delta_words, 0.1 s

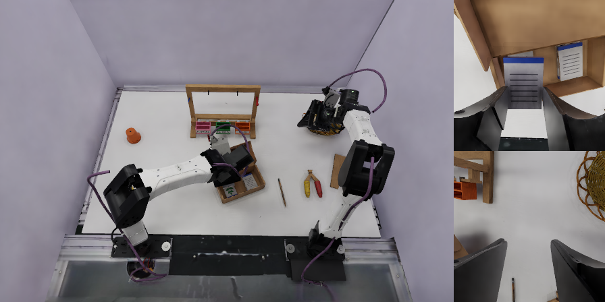R 328 838 604, -45 71 54, 87 48 9, 52. L 6 868 380, 3 88 48, 97 -15 21, 43. Camera 974, 1 87 50, 100 -1 0

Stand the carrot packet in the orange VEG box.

R left 44 up 31 near 14 tipaway 4 ccw 7 tipleft 9 open 5 L right 10 up 32 away 15 tipaway 3 cw 8 tipright 9 close 11
